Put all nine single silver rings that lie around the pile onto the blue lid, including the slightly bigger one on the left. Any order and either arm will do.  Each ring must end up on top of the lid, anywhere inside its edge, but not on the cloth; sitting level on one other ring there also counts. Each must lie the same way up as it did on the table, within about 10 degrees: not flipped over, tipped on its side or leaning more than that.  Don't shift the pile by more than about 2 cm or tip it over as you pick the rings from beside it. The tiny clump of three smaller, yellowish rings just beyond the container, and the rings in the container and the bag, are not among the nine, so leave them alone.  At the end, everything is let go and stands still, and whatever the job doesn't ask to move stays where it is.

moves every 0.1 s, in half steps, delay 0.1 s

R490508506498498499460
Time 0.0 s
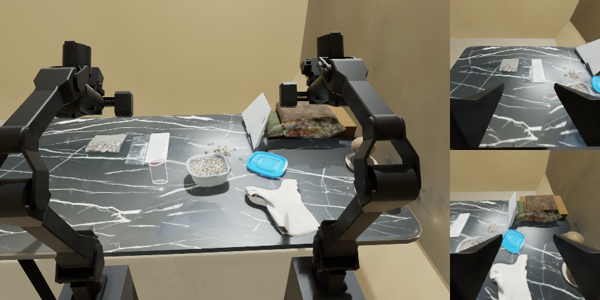C535 R557600447496562579600501504087 L418604437495566575600500506087

R479516509496496499460
R462534519492492498460
R448546525490488497467
R426564536485484496489
R414574543483482495500
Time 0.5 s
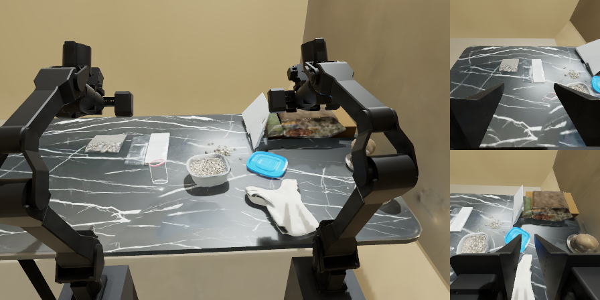C535 R548608451491567574599500512017 L418604437495566575600500506086

R403582546481480495505
R400584548483478495500
R400586550483478495500
R402588550481478495500
R408584544483480495500
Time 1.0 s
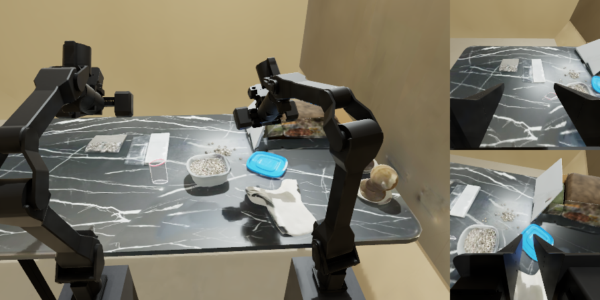C535 R524629463483579559596499529017 L418604437495566575600500506086

R415578539485482496500
R434564532488486497500
R447556527490488497500
R466540518494492498500
R480530511496496499500
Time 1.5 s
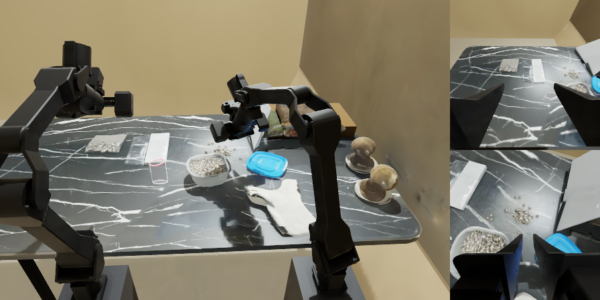C535 R506647471478586547591501542017 L418604437495566575600500506086

R493514504
R498502501
hold
hold
R502504515502506501500
R504512530504512501500
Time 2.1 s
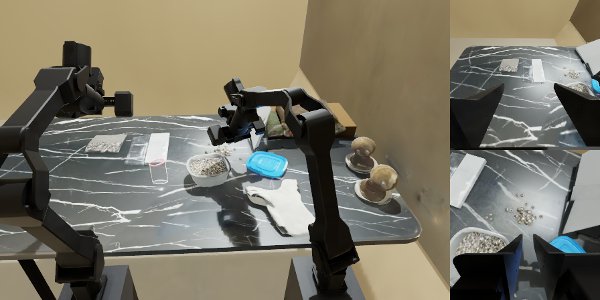C535 R505650472478586545590501543017 L418604437495566575600500506086

R510526556503524503500
R513538574505532503500
R513542574506532502500
R510542563506526502500
R506534541504516501500
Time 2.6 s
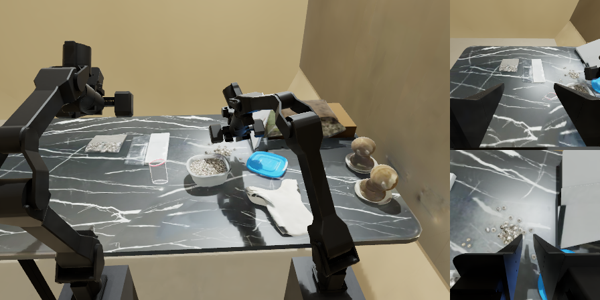C535 R507659486487584552597501523017 L418604437495566575600500506086

R504526524502510501500
R504512509
R501504502
hold
hold
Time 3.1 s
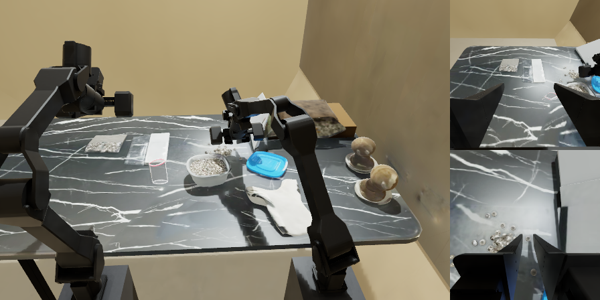C535 R508664491490584554599500517017 L418604437495566575600500506086

R502512501
R504524499501502502500
R502528499
R502524501
R500516500
R500510500
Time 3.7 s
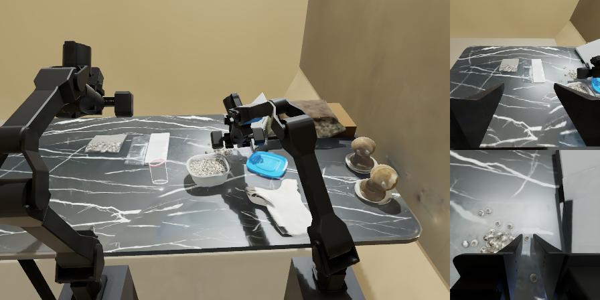C535 R509668491490583555599501516017 L418604437495566575600500506086

R500508500498500499490
R500504500498500499490
hold
hold
R500482500
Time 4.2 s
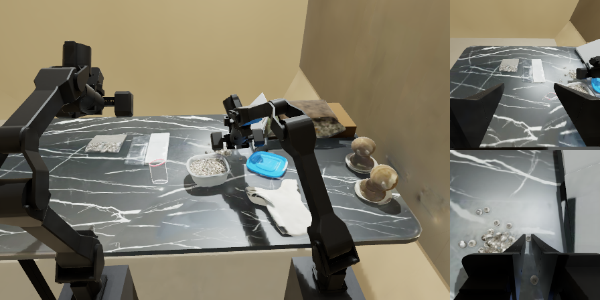C535 R509669491491583554599501516008 L418604437495566575600500506086

R502466499
R532460480
R564464461
R589484445
R594492442501500498500
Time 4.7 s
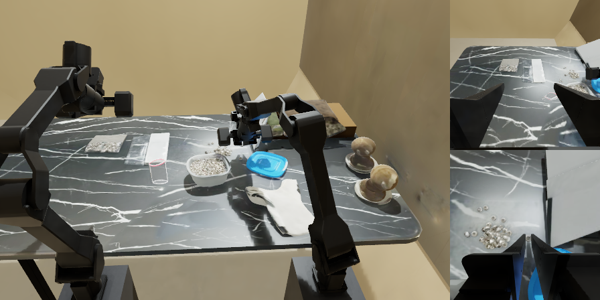C535 R517662485490583554599502515008 L418604437495566575600500506086

R582504449
R567514458
R535520476
R512526493
R500518500
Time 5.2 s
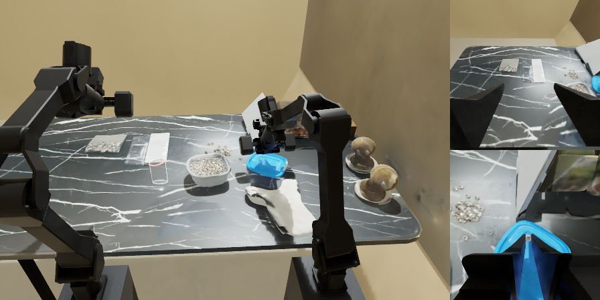C535 R533664476491583555599501515008 L418604437495566575600500506086

R500512500
R500504500
hold
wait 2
R500500500500500500512
R500498500500500500512
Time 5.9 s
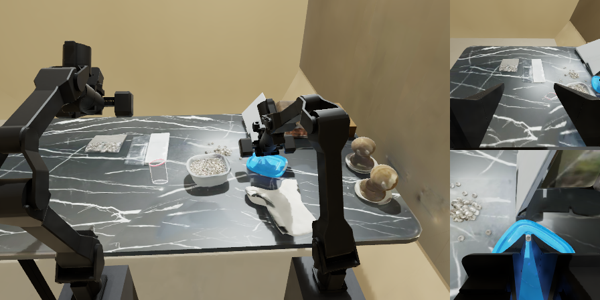C535 R533666476491583555599501515009 L418604437495566575600500506086

R500496500500500500508
hold
R496478499500496500500
R492462500499492498500
R458464501497464495500
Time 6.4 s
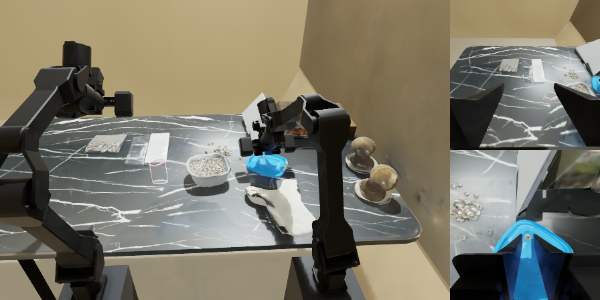C535 R533665476491583554599501515018 L418604437495566575600500506086

R430480500493436494500
R416498498489422493500
R418510497490424491500
R443520497493446494500
R463522500497466497500
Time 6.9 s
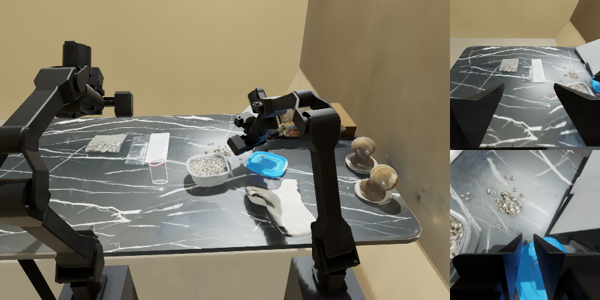C535 R516661476469587538576499565018 L418604437495566575600500506086

R485514500498488499500
R496504499
hold
hold
hold
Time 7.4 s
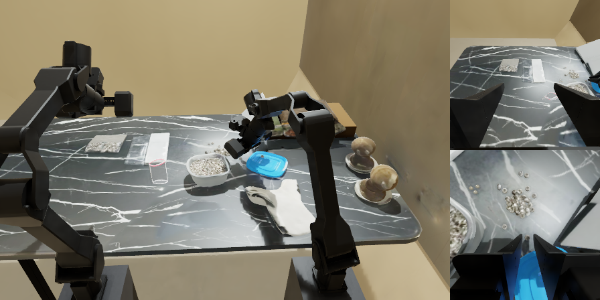C535 R513664475466588533570500572018 L418604437495566575600500506086

R501510498498498501500
R501516498
R500520500
R502520501
R500518500
R500514500
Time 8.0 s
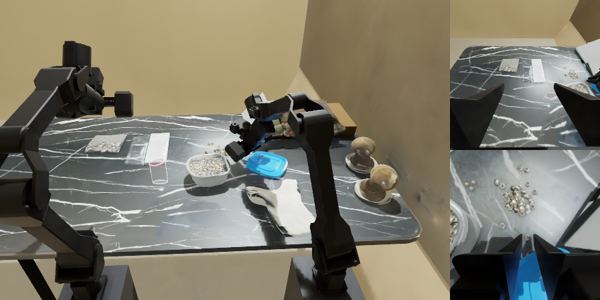C535 R513667475465588532570501572018 L418604437495566575600500506086

R500510500
R500508500
R500506500
R500506500
hold
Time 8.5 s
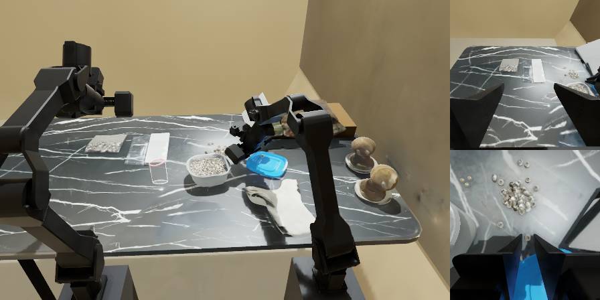C535 R513669475465588532570501572018 L418604437495566575600500506086

hold
hold
hold
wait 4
R500498500498500499489
R500498500498500499489
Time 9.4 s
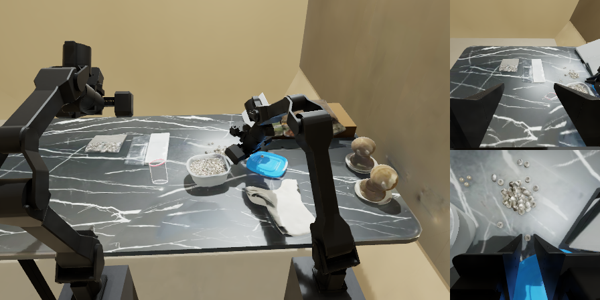C535 R513670475465588532570501572014 L418604437495566575600500506086

hold
hold
R500482500
R500466500
R534458497500506500500
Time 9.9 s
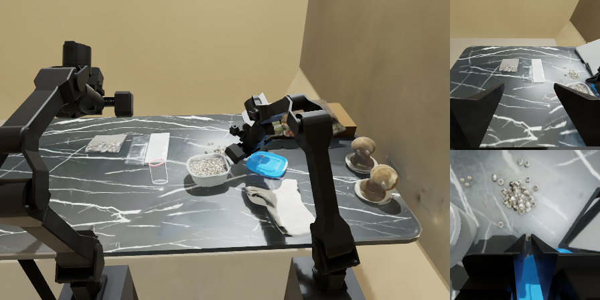C535 R513668475466589531570502572007 L418604437495566575600500506086

R569460491502512501500
R596476488500516500500
R603490488500518500500
R587504490500516500500
R570512492500514500500
